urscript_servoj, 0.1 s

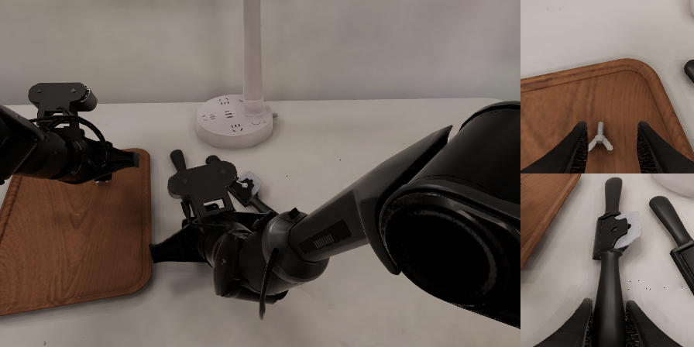R joints 40 131 -72 46 -30 -28, 432 55 12, 79 31 -53, 37 -93 -1, 22. L joints -11 120 -66 -59 -6 52, 521 216 52, 73 -9 -68, -8 -100 5, 32. Camera -5 -20 468, 77 -1 -64, -1 -100 0
servoj([0.7026, 2.2864, -1.2600, 0.8085, -0.5225, -0.4942]) # right
rq_move(200) # right
servoj([-0.2006, 2.0896, -1.1444, -1.0340, -0.0986, 0.9109]) # left
rq_move(174) # left

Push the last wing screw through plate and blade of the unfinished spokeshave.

rq_move(208) # right
servoj([-0.2121, 2.1049, -1.1196, -0.9250, -0.1694, 0.7540]) # left
rq_move(178) # left
